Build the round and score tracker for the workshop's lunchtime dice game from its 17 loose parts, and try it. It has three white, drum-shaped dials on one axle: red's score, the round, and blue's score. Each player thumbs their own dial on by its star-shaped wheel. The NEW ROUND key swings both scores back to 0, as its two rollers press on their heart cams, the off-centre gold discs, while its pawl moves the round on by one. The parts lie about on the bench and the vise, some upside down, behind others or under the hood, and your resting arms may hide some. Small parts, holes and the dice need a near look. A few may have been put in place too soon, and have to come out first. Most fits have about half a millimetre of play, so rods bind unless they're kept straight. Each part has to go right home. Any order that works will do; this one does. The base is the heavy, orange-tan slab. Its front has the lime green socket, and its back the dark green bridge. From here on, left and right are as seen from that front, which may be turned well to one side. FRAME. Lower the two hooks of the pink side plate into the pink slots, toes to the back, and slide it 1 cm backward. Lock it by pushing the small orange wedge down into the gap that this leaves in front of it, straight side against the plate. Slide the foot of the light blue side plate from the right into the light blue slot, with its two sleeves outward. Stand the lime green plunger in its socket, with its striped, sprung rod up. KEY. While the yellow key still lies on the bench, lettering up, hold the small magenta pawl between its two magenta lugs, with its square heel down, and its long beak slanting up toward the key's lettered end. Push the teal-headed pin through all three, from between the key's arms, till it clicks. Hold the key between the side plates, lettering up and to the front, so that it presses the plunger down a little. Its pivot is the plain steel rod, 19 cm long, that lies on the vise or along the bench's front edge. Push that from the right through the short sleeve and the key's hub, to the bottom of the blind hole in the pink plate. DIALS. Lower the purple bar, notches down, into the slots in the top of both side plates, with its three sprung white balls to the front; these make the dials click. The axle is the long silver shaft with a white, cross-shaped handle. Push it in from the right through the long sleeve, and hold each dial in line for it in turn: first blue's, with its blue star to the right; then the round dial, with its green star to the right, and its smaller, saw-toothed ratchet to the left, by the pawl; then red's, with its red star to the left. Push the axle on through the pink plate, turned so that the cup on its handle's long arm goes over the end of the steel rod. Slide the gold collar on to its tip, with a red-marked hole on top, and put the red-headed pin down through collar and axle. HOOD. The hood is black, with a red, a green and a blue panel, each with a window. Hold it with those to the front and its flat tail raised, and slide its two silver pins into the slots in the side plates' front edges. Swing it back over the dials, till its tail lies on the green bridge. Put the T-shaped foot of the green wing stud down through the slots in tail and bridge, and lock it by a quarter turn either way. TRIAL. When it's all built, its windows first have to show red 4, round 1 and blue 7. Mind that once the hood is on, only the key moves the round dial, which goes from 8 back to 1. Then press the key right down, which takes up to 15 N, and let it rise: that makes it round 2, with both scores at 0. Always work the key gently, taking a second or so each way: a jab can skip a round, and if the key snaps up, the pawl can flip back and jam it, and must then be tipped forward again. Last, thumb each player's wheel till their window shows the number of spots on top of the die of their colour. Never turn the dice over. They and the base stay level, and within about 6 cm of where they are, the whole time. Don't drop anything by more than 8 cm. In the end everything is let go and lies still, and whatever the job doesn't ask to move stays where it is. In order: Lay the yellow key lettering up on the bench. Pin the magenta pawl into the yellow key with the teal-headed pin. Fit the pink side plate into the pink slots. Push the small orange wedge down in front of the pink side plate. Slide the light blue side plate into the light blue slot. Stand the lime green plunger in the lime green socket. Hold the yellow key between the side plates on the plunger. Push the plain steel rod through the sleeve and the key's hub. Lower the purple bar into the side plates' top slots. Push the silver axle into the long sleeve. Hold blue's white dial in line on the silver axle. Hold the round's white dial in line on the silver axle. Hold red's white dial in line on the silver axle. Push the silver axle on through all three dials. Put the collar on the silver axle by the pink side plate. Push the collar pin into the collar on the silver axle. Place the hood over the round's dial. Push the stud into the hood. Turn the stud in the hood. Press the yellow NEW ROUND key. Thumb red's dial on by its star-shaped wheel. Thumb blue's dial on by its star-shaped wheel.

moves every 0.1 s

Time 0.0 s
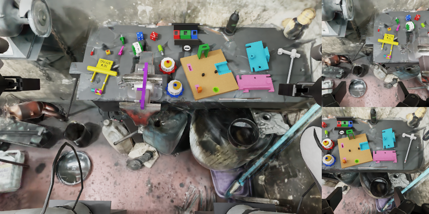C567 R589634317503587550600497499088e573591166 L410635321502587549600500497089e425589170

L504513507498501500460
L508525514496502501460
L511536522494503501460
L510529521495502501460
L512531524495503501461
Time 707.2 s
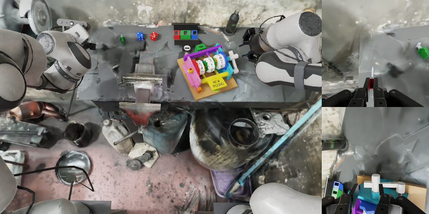C567 R587698396487590542531544416038e616585268 L417719417509579561599500484010e408597296

L500505496
hold
L501499502
L501498502
L501498502
L501498502
L501498502
L501499502
L501499502
L501499502
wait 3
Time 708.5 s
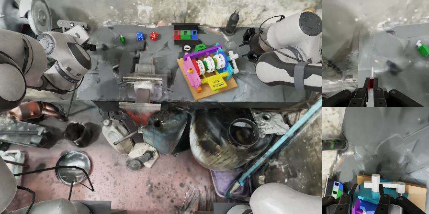C567 R587698396487590542531544416038e616585268 L417719417509579560599500484010e409597296

hold
hold
L512489496494496497491
L525477492487492494491
L538464489483489492491
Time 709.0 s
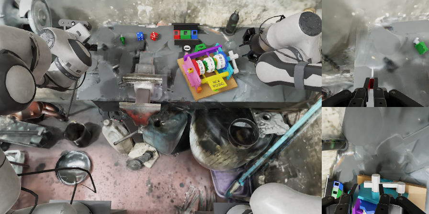C567 R587698396487590542531544416038e616585268 L421719415511584553599495487010e415595295

L547453488482486491491
L547456486482485491491
L539467483482485492491
L524482484485488495491
L520489485485488497491
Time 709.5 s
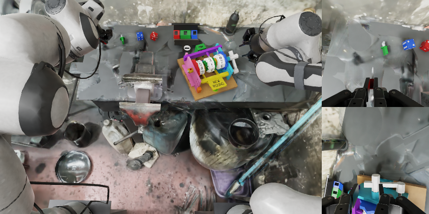C567 R587698396487590542531544416038e616585268 L441703411517592536598481503010e434585286

L521492486484489497491
L521492488485490498491
L525490490486490498491
L528490489485489498491
L525492490486489498491
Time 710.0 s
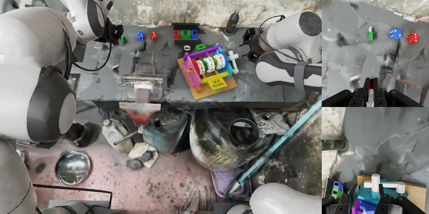C567 R587698396487590542531544416038e616585268 L455698405523595520595474517010e438584284

L526493490486489498491
L526495491485489498491
L523498493486490499491
L526501494486489499491
L530504496486489499491
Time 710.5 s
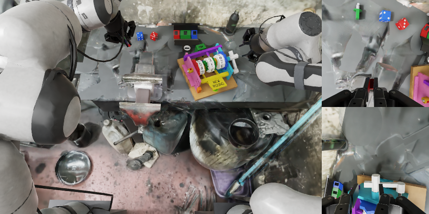C567 R587698396487590542531544416038e616585268 L469693398529596505590471532010e440585284

L529507497487489499491
L532509498486489498491
L535510498485488497491
L530510500487489497491
L532512501486489497491
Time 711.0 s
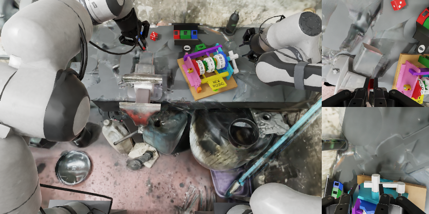C567 R587698396487590542531544416038e616585268 L484691393536593491585472546010e443588287

L534513500485488497491
L528513502487489498491
L530515502487489497491
L532515501486488497491
L524515502488489498491
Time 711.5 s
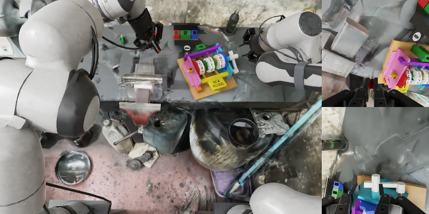C567 R587698396487590542531544416038e616585268 L500691388544587479577475558010e445594291

L525517502487489497491
L528518501485488496491
L523518502486489497491
L527520502485488497491
L530522501484487497491
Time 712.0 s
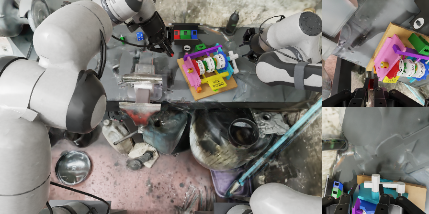C567 R587698396487590542531544416038e616585268 L513692384553579470569480569010e447600295

L525521503486489497491
L525523502485489497491
L522523503485489497491
L519522504486489498491
L516522505488490498491
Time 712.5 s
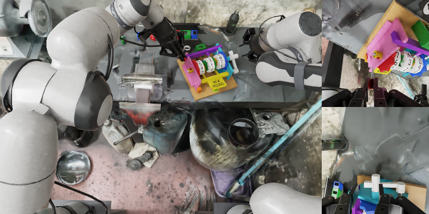C567 R587698396487590542531544416038e616585268 L525694381562569463561487578010e448607299

L512521505489491499491
L509520505490492500491
L505520506491493500491
L503519506492493501491
L501519507493493501491
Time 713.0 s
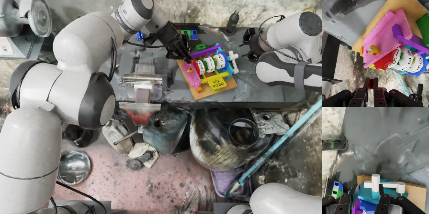C567 R587698396487590542531544416038e616585268 L531696379567563460556493582010e449612301

L501519506493494501491
L501519506493494501491
L500520506494494502491
L497519507495495502491
L495518507496496503491
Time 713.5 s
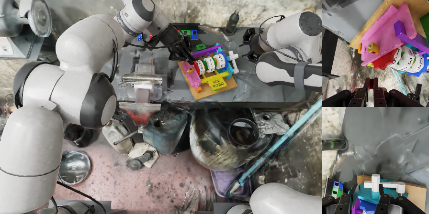C567 R587698396487590542531544416038e616585268 L534697379569559459554495584010e449614301

L493517508497496503491
L492517508497496503491
L492517508497496503491
L492517508497496503491
L493516507498497503491
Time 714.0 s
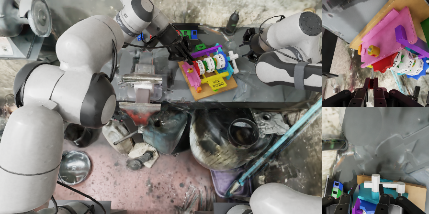C567 R587698396487590542531544416038e616585268 L533699380570559459552498586010e448615302

L495512505499498503491
L498507504
L500503502
hold
hold
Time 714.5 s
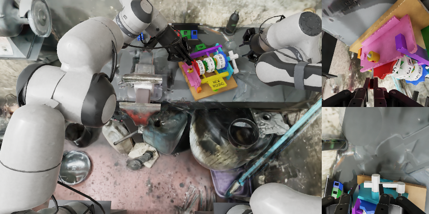C567 R587698396487590542531544416038e616585268 L533701381569559459551500586010e448617303

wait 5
L500500498
L499500498
L499500498
L499500498
L499500498
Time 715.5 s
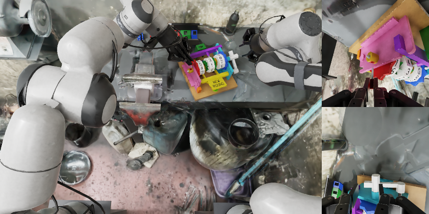C567 R587698396487590542531544416038e616585268 L533701381569560460551499586010e448617303

hold
hold
L499498499
L499498500
hold
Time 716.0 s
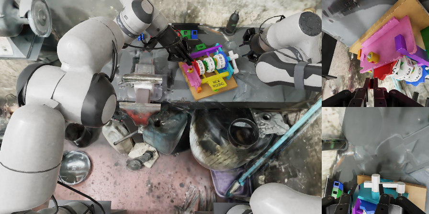C567 R587698396487590542531544416038e616585268 L533701381569560460550500586010e448617303

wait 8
L500502500
L500503500
L500505500
L500506500
L501507500
L501507501
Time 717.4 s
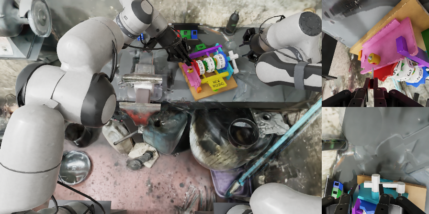C567 R587698396487590542531544416038e616585268 L532702380569561460550500586010e448616303

L501508501
L501508501
L501509502
L502510502
L502508502
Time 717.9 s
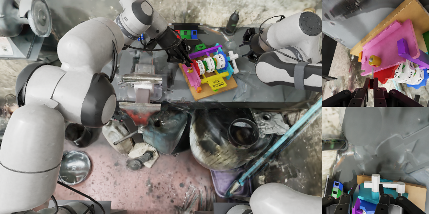C567 R587698396487590542531544416038e616585268 L532703380569561460550500586010e448616303

L502508502
L502506503
L502506503
L502506503
L502506503
L502505503
L502504503
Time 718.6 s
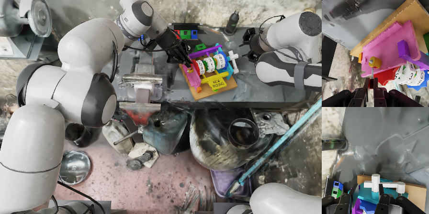C567 R587698396487590542531544416038e616585268 L532704380569561460551500586010e448617303

L502504503
L502504502
L502504502
L501501501
L501496501
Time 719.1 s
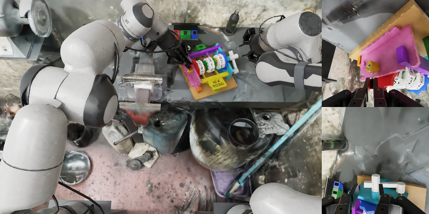C567 R587698396487590542531544416038e616585268 L532707381569561460551500586010e448619304

L501494500
L501493500
L500494499
L500495498
L500495498
L500495498
L500495498
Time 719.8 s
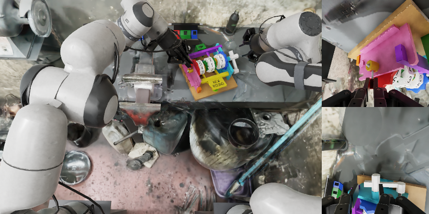C567 R587698396487590542531544416038e616585268 L532706381569561460551499586010e448619304

L500496498
L499497498
L499499497
L499500497
L499501497
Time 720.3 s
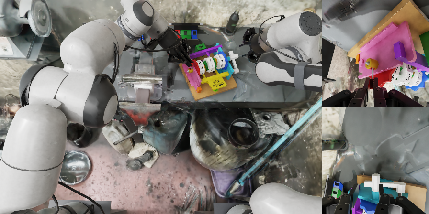C567 R587698396487590542531544416038e616585268 L533705381569561461551499586010e448619303

L499501497
L498501497
L499500498
L499499499
L499498499
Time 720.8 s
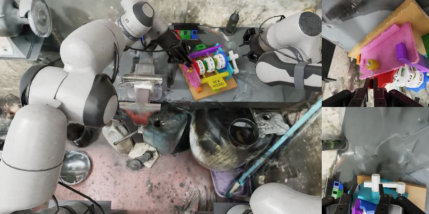C567 R587698396487590542531544416038e616585268 L533705381569561460551499586010e448619303

L499498500
hold
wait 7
L500502500
L500503500
L500505500
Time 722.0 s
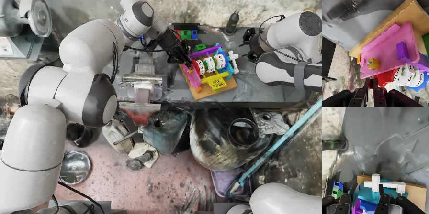C567 R587698396487590542531544416038e616585268 L532705381569560460551500586010e448618303

L500505500
L500506501
L500507501
L501507502
L501508502
